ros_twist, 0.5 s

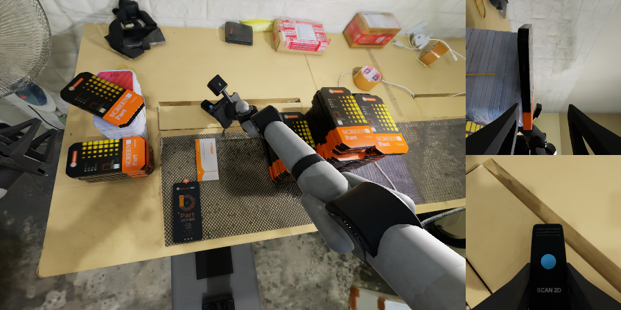R 633 -18 31, 51 52 -68, 72 -69 1, 30. L 506 368 164, 85 -52 1, -1 1 100, 44. Camera 264 40 583, 34 -17 -93, -12 -98 14

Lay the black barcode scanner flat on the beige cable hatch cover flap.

right_twist: {linear: {x: 0.005, y: 0.010, z: -0.018}, angular: {x: 0.01, y: -0.01, z: 0.00}}
right_gripper: {position: 0.026}
left_twist: {linear: {x: 0.000, y: 0.001, z: 0.003}, angular: {x: 0.00, y: 0.00, z: 0.00}}
left_gripper: {position: 0.046}
